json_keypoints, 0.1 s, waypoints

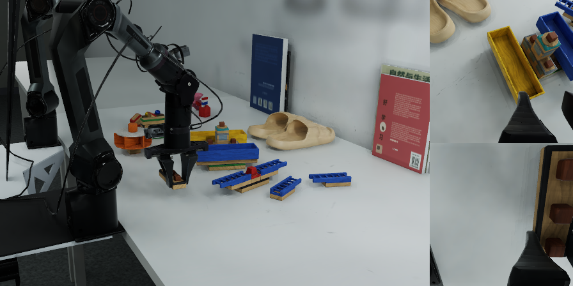R 193 -238 43, -1 0 -100, 100 -3 -1, 31. L 340 51 157, 48 -47 -74, -65 -76 5, 38. Camera -200 -1169 451, 44 84 -30, 89 -46 1
{"right": {"points": [193.7, -237.5, 163.0, 167.6, -237.2, 43.1, 218.5, -238.7, 42.9]}, "left": {"points": [281.9, 107.1, 245.8, 321.0, 29.1, 158.3, 358.8, 73.3, 155.2]}}

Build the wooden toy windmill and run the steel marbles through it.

{"right": {"points": [189.6, -244.7, 154.7, 180.8, -244.3, 34.6, 200.8, -245.0, 34.8]}, "left": {"points": [281.7, 106.3, 245.6, 321.1, 28.3, 158.4, 358.8, 72.3, 155.4]}}
